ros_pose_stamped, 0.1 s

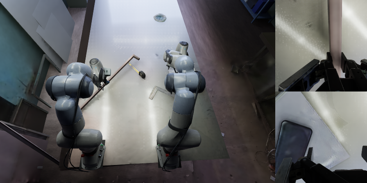R 687 -398 94, 1 2 -100, 48 88 2, 88. L 566 245 56, 9 -6 -99, 67 74 1, 20. Camera -190 -29 1216, 50 -2 -87, -1 -100 2
right_pose: {position: {x: 0.6873, y: -0.3975, z: 0.0945}, orientation: {x: 0.248, y: 0.969, z: 0.008, w: 0.001}}
right_gripper: {position: 0.0880}
left_pose: {position: {x: 0.5661, y: 0.2449, z: 0.0563}, orientation: {x: 0.360, y: 0.931, z: -0.013, w: 0.053}}
left_gripper: {position: 0.0199}

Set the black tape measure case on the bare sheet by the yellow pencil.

right_pose: {position: {x: 0.6748, y: -0.3582, z: 0.1034}, orientation: {x: 0.154, y: 0.988, z: -0.001, w: -0.002}}
left_pose: {position: {x: 0.5970, y: 0.2457, z: 0.0406}, orientation: {x: 0.299, y: 0.953, z: -0.019, w: 0.052}}
left_gripper: {position: 0.0000}
